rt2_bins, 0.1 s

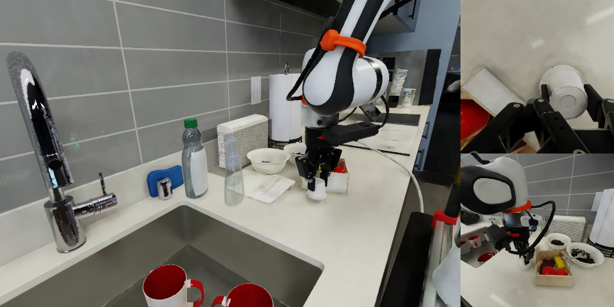R 332 -122 48, -2 -1 -100, 37 93 -2, 42. Camera 101 463 352, 65 -69 -33, -74 -67 -4

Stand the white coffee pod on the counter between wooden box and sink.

0 128 128 127 128 128 128 184
